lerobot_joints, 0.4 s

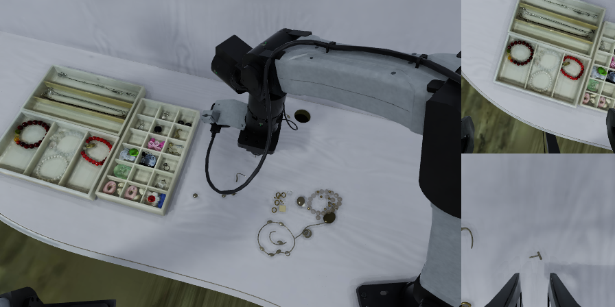R joints 40 119 90 -62 0 -32, 301 -62 42, -1 -1 -100, 95 -31 0, 21. L joints 13 77 97 -84 5 12, 273 360 300, 44 1 -90, 1 -100 0, 98. Camera 8 27 608, 44 -5 -90, -6 -100 3
{"right_j1.pos": 39.6, "right_j2.pos": 119.1, "right_j3.pos": 90.4, "right_j4.pos": -61.6, "right_j5.pos": 0.2, "right_j6.pos": -32.1, "right_grip.pos": 21, "left_j1.pos": 13.4, "left_j2.pos": 77.3, "left_j3.pos": 97.0, "left_j4.pos": -83.9, "left_j5.pos": 5.2, "left_j6.pos": 11.7, "left_grip.pos": 100}

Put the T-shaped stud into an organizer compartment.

{"right_j1.pos": 39.6, "right_j2.pos": 120.3, "right_j3.pos": 88.7, "right_j4.pos": -59.2, "right_j5.pos": 0.3, "right_j6.pos": -32.0, "right_grip.pos": 21, "left_j1.pos": 13.4, "left_j2.pos": 77.3, "left_j3.pos": 97.0, "left_j4.pos": -83.9, "left_j5.pos": 5.2, "left_j6.pos": 11.7, "left_grip.pos": 100}
